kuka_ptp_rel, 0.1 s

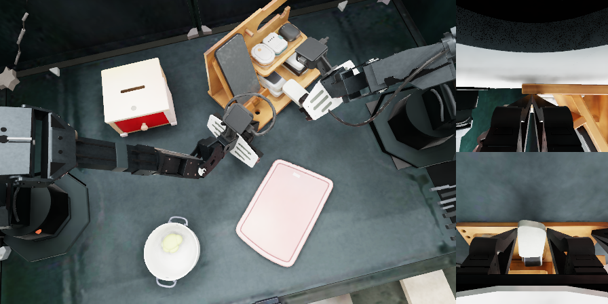R joints -11 -17 54 -30 40 71, 105 -211 63, 36 24 -90, -52 86 1, 38. L joints -1 30 22 -55 -38 33, 89 -80 23, 48 -77 -42, 85 53 -1, 0. Camera -181 22 665, 32 -3 -95, -22 -97 -5

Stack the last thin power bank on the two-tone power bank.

R: PTP_REL {A1 -0.33, A2 0.09, A3 -0.21, A4 0.15, A5 -0.04, A6 -0.46}
R: GRIP(27.7)
L: PTP_REL {A1 0.00, A2 -0.08, A3 0.09, A4 0.04, A5 0.14, A6 -0.24}
